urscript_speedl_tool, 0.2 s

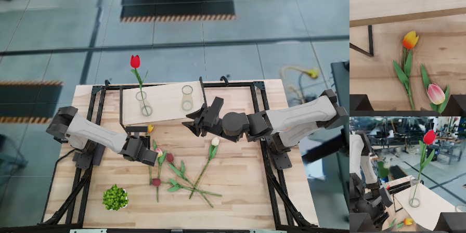R 9 697 316, -87 16 46, 47 2 88, 30. L -197 955 270, 2 87 50, 100 -1 -3, 40. Camera 1035, -5 90 43, 100 5 0

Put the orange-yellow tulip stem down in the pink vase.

speedl(in_tool([-0.004, 0.000, -0.010, -0.03, 0.01, 0.00]), a=5) # right
rq_move(152) # right
speedl(in_tool([0.000, 0.000, 0.000, 0.00, 0.00, 0.00]), a=5) # left
rq_move(117) # left
